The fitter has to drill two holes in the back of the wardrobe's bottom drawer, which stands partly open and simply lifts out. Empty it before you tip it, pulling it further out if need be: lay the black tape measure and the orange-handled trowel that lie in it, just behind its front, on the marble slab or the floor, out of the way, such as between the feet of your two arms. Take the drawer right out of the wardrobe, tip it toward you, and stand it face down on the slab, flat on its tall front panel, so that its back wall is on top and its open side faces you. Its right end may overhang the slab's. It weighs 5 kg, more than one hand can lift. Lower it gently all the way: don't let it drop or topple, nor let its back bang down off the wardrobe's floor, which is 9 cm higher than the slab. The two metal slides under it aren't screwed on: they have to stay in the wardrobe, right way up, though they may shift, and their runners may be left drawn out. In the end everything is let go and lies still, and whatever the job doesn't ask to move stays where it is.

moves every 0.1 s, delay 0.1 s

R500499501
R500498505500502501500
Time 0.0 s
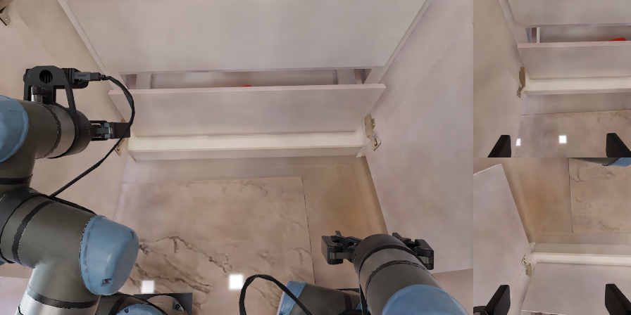C567 R553650276518589541402517507087 L432650328500588547600499501088

R500496511500504503500
R501493518500507505500
R501491524501509507500
R500490531501511508500
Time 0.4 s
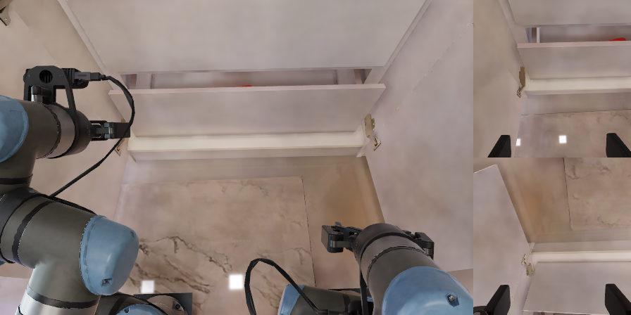C567 R553649280517590540402513512087 L432650328500588547600499501088

R499491537500512509500
R498492543499514510500
R498494548499516510500
R495496554500518511500
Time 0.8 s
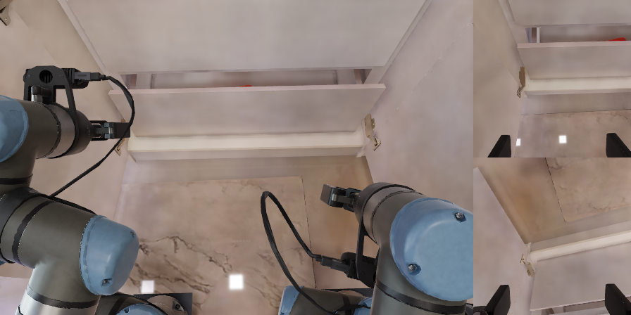C567 R552646294513592538404502528087 L432650328500588547600499501088

R492499558499518511500
R490503562499520512500
R486508565498520512500
R484514567498522511500
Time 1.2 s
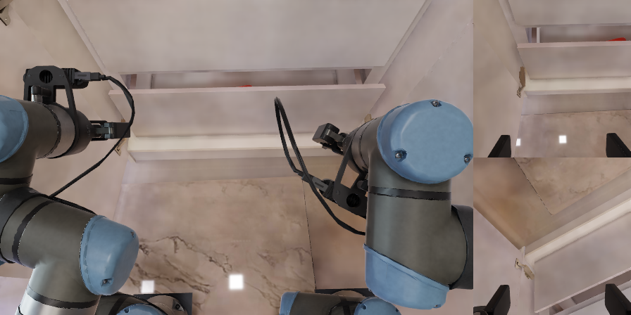C567 R548646315508594534414489550087 L432650328500588547600499501088

R480520569497522511500
R477525569497523510500
R474530568497522510500
R470536566496522509500
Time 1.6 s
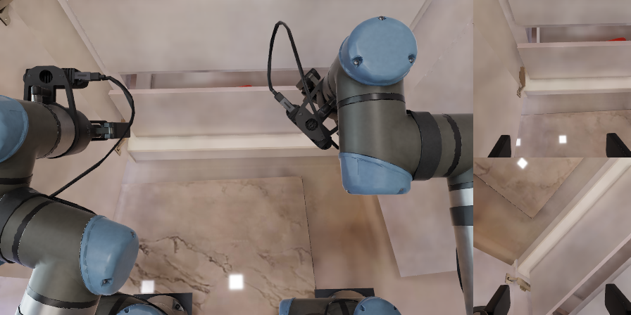C567 R541652336504596529430482570087 L432650328500588547600499501088

R469541563496522508500
R467545559496522507500
R466547554496521507500
R466549549496520506500
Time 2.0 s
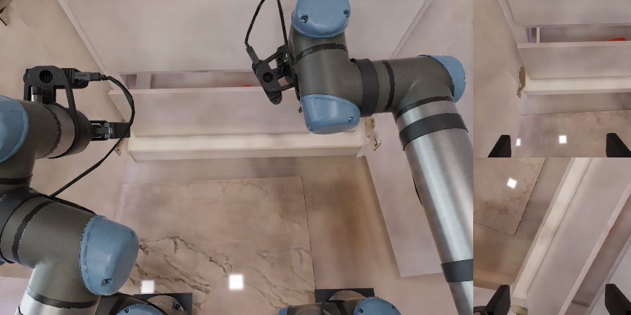C567 R528668361501597522457480588087 L432650328500588547600499501088

R466550544496519505500
R467549538497517504500
R470546533497516503500
R473543527497514503500
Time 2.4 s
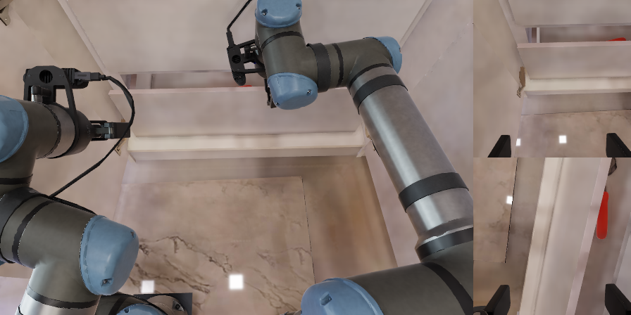C567 R515686376500598517480483597087 L432650328500588547600499501088

R476538521497512502500
R480531516498509502500
R485523511499507501500
R491515507499505501500
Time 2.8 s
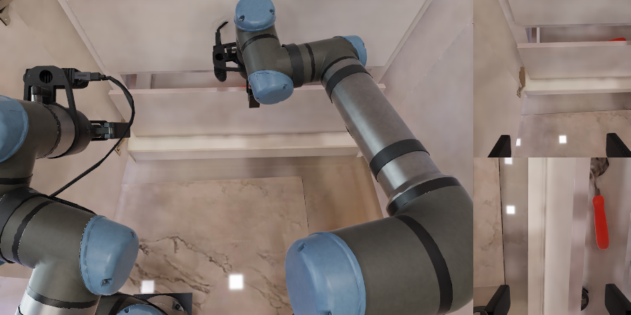C567 R507699383500599514495486599087 L432650328500588547600499501088

R496507503
R499502502
hold
hold
